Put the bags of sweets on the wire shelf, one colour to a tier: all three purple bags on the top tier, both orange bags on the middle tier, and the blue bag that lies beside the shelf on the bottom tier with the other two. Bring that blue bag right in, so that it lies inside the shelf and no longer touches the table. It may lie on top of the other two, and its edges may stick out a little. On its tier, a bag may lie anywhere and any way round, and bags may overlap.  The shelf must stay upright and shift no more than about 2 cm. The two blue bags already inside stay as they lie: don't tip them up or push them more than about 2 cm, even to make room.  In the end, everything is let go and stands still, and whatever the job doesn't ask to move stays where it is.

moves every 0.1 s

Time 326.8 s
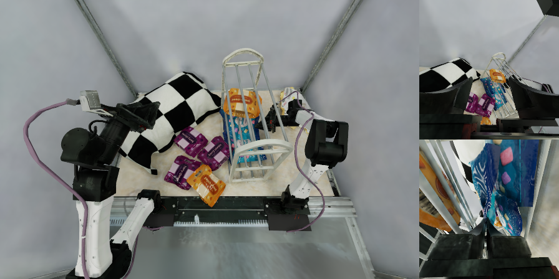C560 R548683373409534525529593478003 L450594338533481592581455461090

R493514485491498504526
R493512485491498504526
R493512485491498504521
R494515486490499502500
R495517486490499501500
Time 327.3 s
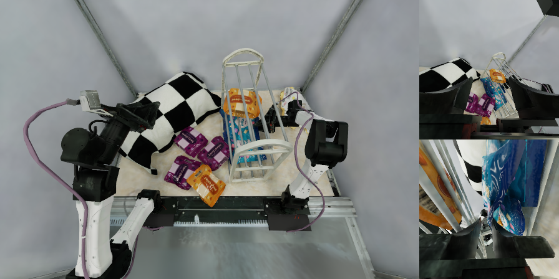C560 R547682373408531525526594478028 L450594338533481592581455461090

R495517487490499500500
R497514490492499500500
R499511494494500499500
R500509496496500499500
R500505498
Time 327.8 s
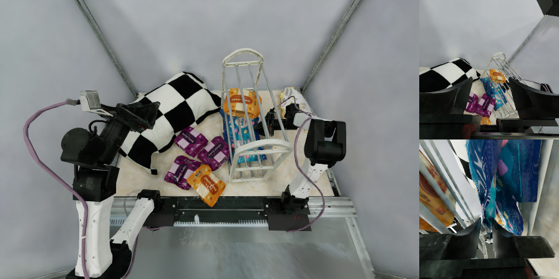C560 R546685369407532521525592471028 L450594338533481592581455461090

R501503500
R501502501
R501502501
R501502501
R501501502
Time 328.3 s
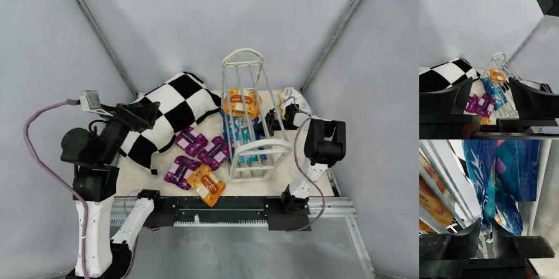C560 R546685369408532521525592470028 L450594338533481592581455461090

R501501502
hold
hold
hold
hold
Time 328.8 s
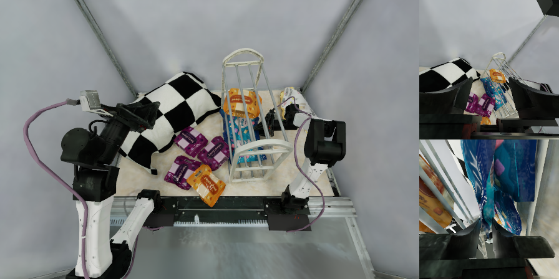C560 R546686369408533521526592471028 L450594338533481592581455461090

hold
R511498493499499500500
R521497485499497500500
R533495484
R541494486
R541489486500500501500
